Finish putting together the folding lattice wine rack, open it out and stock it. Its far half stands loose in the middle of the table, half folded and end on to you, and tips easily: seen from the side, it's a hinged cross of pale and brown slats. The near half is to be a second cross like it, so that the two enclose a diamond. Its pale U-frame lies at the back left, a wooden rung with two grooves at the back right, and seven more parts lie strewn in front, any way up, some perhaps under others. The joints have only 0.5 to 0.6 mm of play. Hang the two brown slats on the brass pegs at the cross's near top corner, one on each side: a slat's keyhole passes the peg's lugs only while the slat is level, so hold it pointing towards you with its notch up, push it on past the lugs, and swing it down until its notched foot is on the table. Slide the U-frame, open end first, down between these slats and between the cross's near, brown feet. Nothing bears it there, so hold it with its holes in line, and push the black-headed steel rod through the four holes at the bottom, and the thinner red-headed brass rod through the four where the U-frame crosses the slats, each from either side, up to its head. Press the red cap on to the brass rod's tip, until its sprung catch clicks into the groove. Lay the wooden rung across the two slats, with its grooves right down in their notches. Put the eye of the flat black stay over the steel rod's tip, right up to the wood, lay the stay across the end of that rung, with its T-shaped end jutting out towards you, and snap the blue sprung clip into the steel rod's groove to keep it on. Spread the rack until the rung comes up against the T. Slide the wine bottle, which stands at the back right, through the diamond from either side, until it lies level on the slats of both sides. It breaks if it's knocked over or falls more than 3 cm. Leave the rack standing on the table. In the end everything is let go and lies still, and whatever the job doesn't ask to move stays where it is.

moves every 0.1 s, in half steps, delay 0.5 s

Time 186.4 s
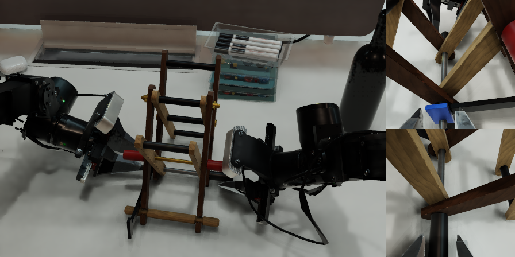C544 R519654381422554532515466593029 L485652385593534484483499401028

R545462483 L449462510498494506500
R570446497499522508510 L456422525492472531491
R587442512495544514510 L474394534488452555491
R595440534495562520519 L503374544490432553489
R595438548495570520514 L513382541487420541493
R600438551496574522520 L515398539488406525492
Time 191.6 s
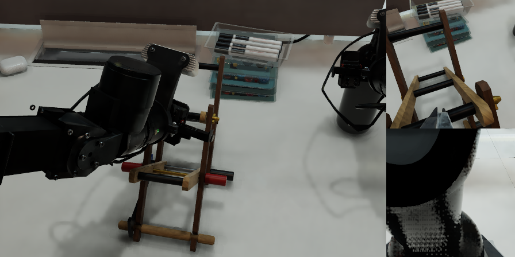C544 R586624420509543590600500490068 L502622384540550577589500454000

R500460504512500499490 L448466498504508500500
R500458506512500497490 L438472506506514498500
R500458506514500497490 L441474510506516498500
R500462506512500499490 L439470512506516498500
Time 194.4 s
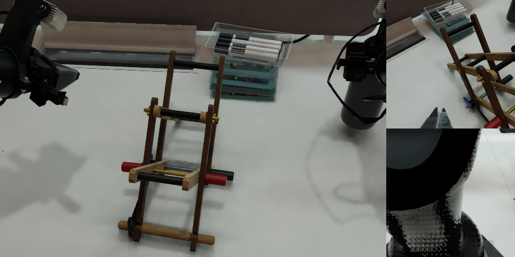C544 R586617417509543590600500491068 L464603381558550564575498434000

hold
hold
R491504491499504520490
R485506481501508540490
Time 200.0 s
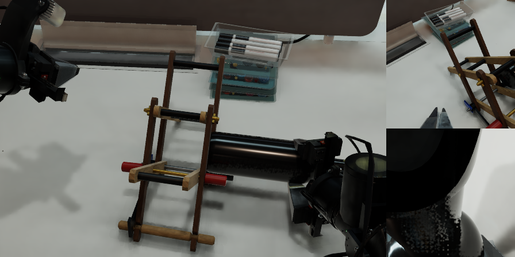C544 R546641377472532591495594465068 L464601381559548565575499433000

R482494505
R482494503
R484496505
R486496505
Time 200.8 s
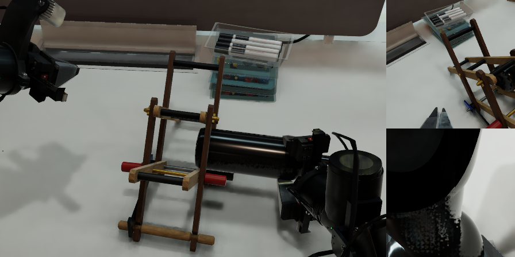C544 R542640378473531591495594466068 L464601381559548565575499433000

R484496505
R486496503
R486496505
R484496505
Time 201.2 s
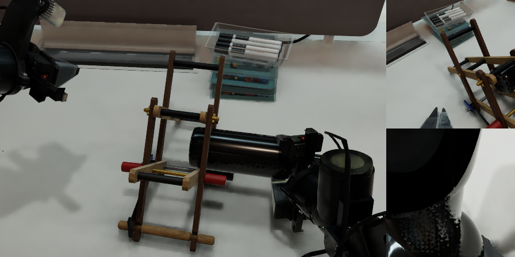C544 R539640378473531591495594467068 L464601381559548565575499433000

R486496505
R486496503
R486496505
R486496505
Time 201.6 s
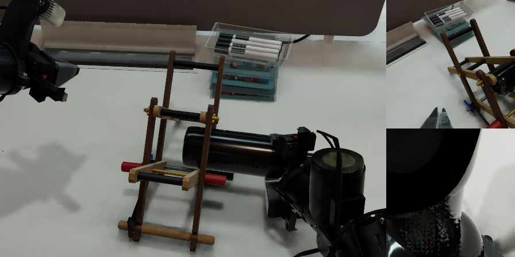C544 R537640379473531591495594467068 L464601381559548565575499433000

R486496505
R484496505
R486496503
R486496503
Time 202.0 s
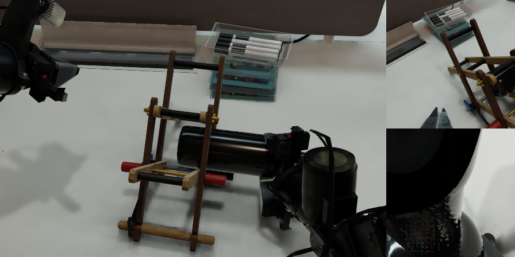C544 R535640379473531591495594467068 L464601381559548565575499433000

R484496505
R484496505
R484496505
R486496505
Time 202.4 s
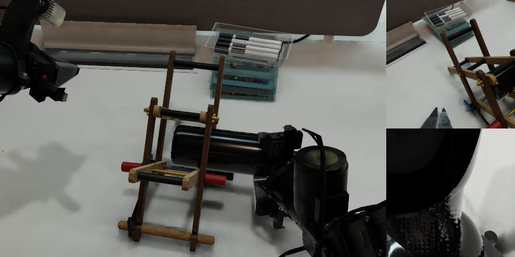C544 R532640380473531591495594467068 L464601381559548565575499433000

R488496505
R486496503
R484496503
R484494505
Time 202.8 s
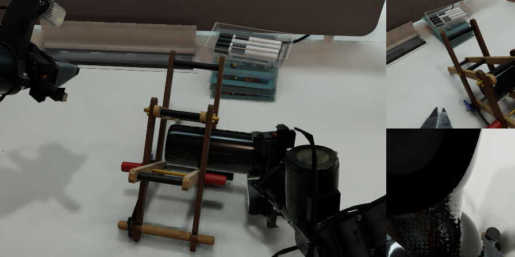C544 R530640380473531591495594467068 L464601381559548565575499433000

R484496505
R484496505
R486496503
R484496503
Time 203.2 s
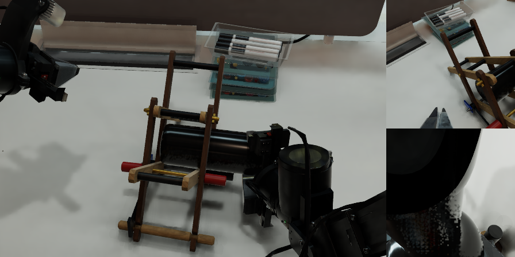C544 R528640381473531591495594467068 L464601381559548565575499433000

R482496505
R484496503
R484496503
R484496503
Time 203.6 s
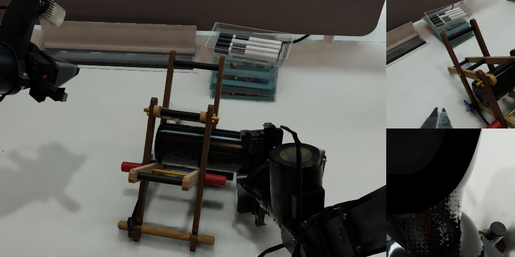C544 R525640381473531591495594467068 L464601381559548565575499433000

R486496503
R484496503
R482496505
R484496503
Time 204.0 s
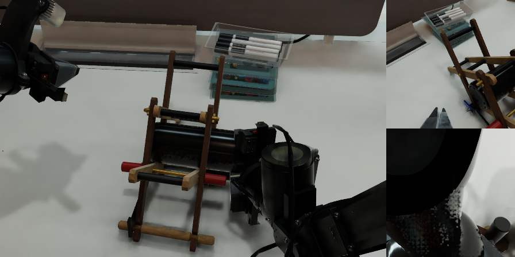C544 R523640382473531591495594467068 L464601381559548565575499433000

R490496503
R496496502
R496496502
R496496502
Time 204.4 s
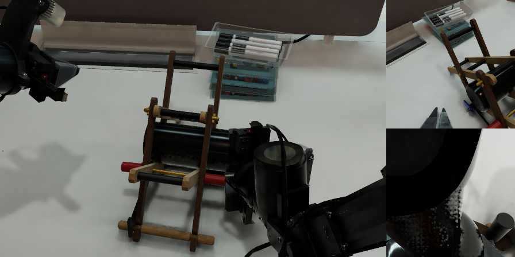C544 R521640382473531591496594467068 L464601381559548565575499433000

R496496502
R498496502
hold
hold
hold
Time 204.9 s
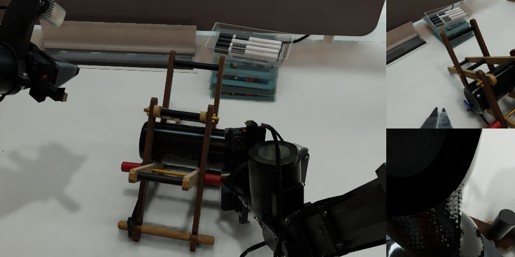C544 R520640382473531591496594467068 L464601381559548565575499433000

R500500500500500502490
R500504500
R500506500
R500508500
R500506500
R502506500
R502506500498500500517
R502506500498500500517
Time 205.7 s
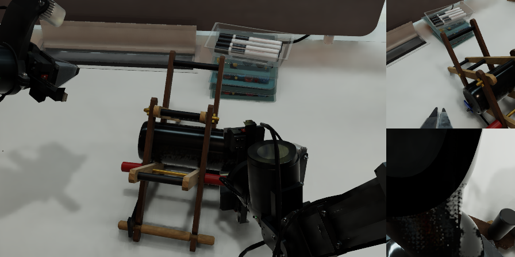C544 R519640382473531591495594467068 L464601381559548565575499433000

R502506498498500500514
R504516494
R504516494
R502516494
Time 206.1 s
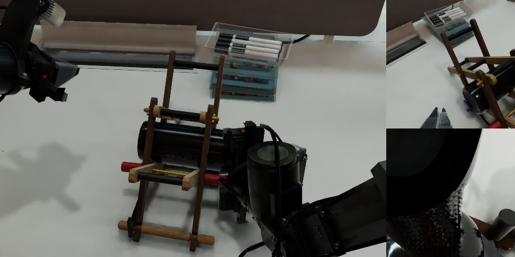C544 R519641383472530591495594467068 L464601381559548565575499433000

R502514496
R511506481
R520498467
R529488458
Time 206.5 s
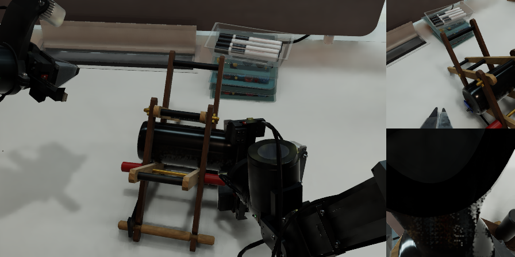C544 R519639383472528592493595469083 L464601381559548565575499433000

R531478456
R535470451
R539464449
R528474468
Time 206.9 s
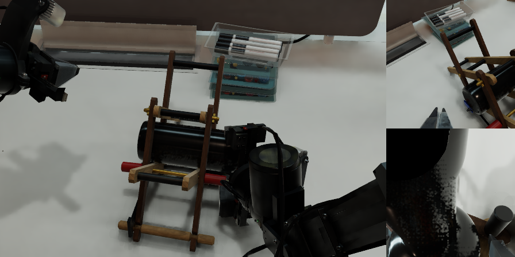C544 R520641380472531591494594466083 L464601381559548565575499433000

R532466470
R543452461
R555438456
R553444454
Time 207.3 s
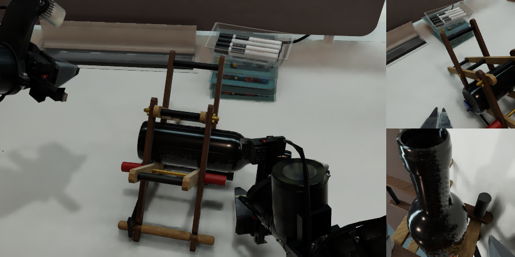C544 R526637371472532591494594465083 L464601381559548565575499433000

R532474470
R511498487
R502512496
R502506500
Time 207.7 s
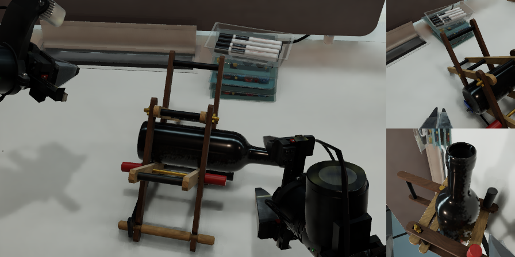C544 R533628364472529591493594468083 L464601381559548565575499433000

hold
hold
hold
hold
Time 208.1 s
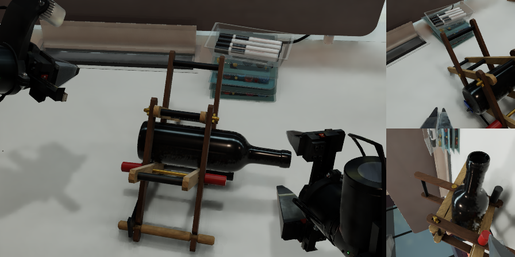C544 R538622359472530591493594467083 L464601381559548565575499433000

L500500500500500500540
L500500500500500500540
L500500500500500500540
L500500500500500500540
L500500500500500500540
L500500500500500500528
L500500500500500500512
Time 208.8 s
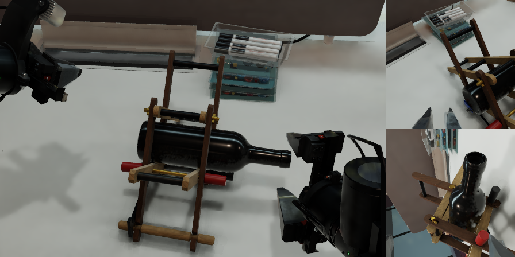C544 R538622359472530591494594467083 L464601381559548565575499433011

hold
hold
hold
hold
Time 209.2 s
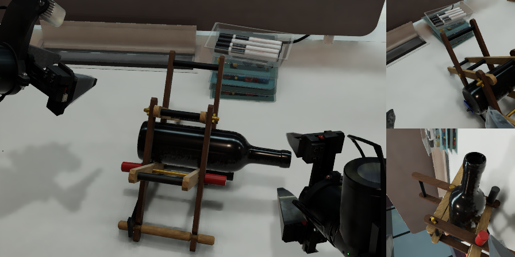C544 R538623359472530591494594467083 L464601381559548565575499433076

hold
hold
hold
hold
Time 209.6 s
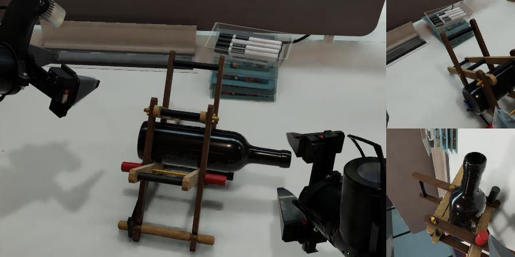C544 R538623359472530591494594467083 L464601381559548565575499433087

hold
hold
hold
hold
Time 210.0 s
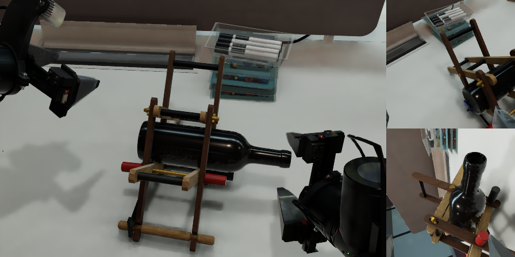C544 R538623359472530591494594467083 L464601381559548565575499433087

hold
hold
hold
hold
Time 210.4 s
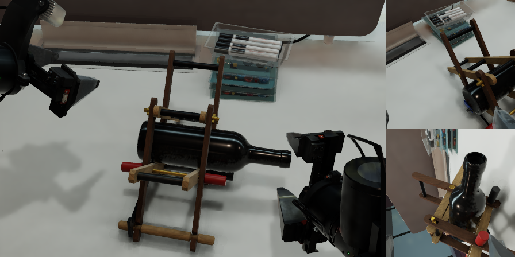C544 R538623359472530591494594467083 L464601381559548565575499433087

hold
hold
hold
hold
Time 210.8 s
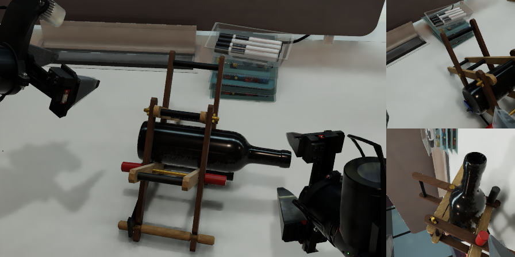C544 R538623359472530591494594467083 L464601381559548565575499433087

done
